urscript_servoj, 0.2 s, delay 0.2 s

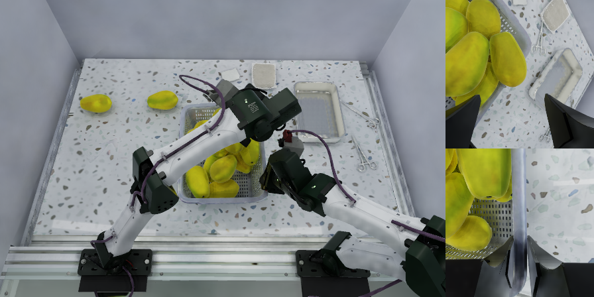R joints 44 63 33 -19 15 44, 221 -119 96, 65 26 -71, 2 -94 -33, 14. L joints -60 128 140 -83 -45 -105, 336 -72 238, 73 15 -67, 60 -62 51, 77. Camera -159 7 962, 49 0 -87, 1 -100 0
servoj([0.7669, 1.0916, 0.5829, -0.3308, 0.2663, 0.7598]) # right
rq_move(212) # right
servoj([-1.0407, 2.2419, 2.4447, -1.4463, -0.7790, -1.8389]) # left
rq_move(27) # left

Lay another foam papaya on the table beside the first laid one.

rq_move(255) # right
servoj([-1.0128, 2.1792, 2.3182, -1.3997, -0.7141, -1.5848]) # left
rq_move(0) # left
